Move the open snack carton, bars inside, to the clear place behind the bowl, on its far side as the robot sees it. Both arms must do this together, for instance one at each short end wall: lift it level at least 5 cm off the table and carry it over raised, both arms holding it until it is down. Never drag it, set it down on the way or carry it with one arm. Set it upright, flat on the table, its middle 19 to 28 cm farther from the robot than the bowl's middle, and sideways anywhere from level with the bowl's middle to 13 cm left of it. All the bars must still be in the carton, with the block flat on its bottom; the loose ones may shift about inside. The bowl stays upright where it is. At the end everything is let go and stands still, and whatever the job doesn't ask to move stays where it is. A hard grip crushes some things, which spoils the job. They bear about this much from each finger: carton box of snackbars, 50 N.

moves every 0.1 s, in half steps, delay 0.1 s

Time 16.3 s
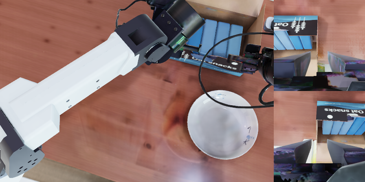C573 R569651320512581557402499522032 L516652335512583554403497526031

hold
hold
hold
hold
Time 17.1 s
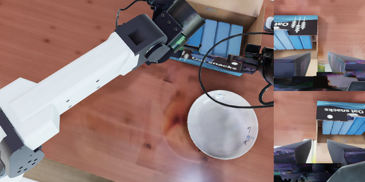C573 R569651320512581557402499522032 L516652335512583554403497525031

hold
hold
hold
hold
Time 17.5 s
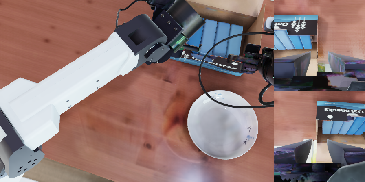C573 R569651320512581557402499522032 L516652335512583554403497525031

done
